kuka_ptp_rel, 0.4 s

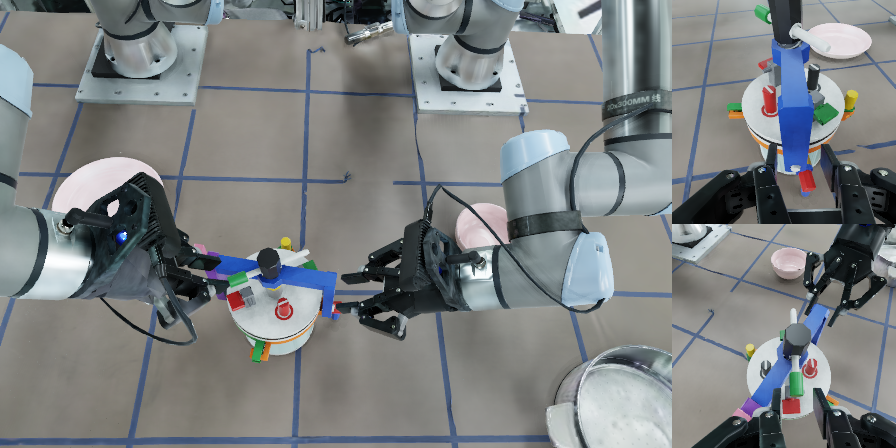R joints 89 -60 67 -79 -56 238, 635 -103 258, -26 57 -78, 91 41 0, 30. L joints -87 -121 -90 -76 39 -248, 620 68 165, -13 -79 -60, -99 17 -1, 40. Camera 876 14 801, -50 5 -86, 1 100 5

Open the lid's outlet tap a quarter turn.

R: PTP_REL {A1 -0.01, A2 0.02, A3 -0.06, A4 0.06, A5 -0.01, A6 -0.02}
R: GRIP(30.1)
L: PTP_REL {A1 0.23, A2 0.12, A3 0.27, A4 -0.66, A5 0.07, A6 0.35}
L: GRIP(39.9)
